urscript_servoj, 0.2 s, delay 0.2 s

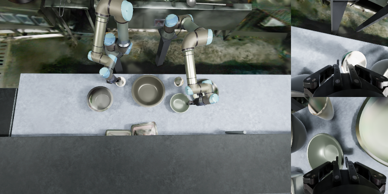R joints -100 -37 55 -104 -112 11, -783 -203 56, 14 34 -93, -31 -88 -37, 27. L joints 230 -97 138 -126 -82 -30, -356 378 71, -3 -17 -98, -17 -97 18, 24. Camera -861 341 1600, 18 -11 -98, -35 -94 4
servoj([-1.7457, -0.6475, 0.9665, -1.8134, -1.9498, 0.1993]) # right
rq_move(176) # right
servoj([4.0155, -1.6932, 2.4079, -2.2047, -1.4292, -0.5208]) # left
rq_move(186) # left

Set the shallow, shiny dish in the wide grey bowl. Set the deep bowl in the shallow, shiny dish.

servoj([-1.7455, -0.6495, 0.9600, -1.8032, -1.9435, 0.1990]) # right
rq_move(175) # right
servoj([4.0169, -1.6944, 2.4084, -2.2085, -1.4327, -0.5187]) # left
rq_move(188) # left
